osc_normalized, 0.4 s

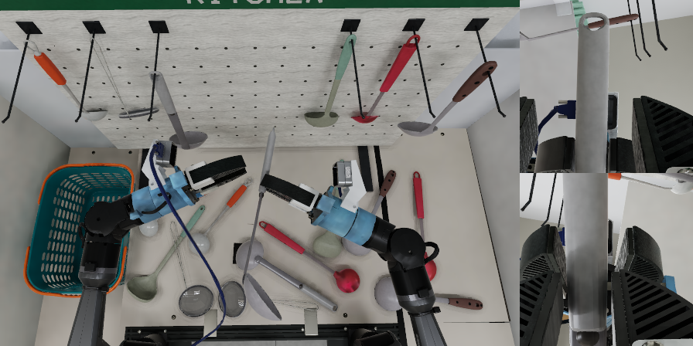R 319 -22 458, 45 89 6, 17 -2 -98, 24. L 350 31 462, 37 -93 7, -16 1 99, 46. Camera 148 4 1021, 32 -2 -95, -2 -100 1

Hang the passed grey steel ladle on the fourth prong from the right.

[0.000, 0.000, 0.000, 0.000, 0.000, 0.000, 1.00, 0.023, -0.113, 0.003, -0.001, -0.007, 0.005, 0.00]
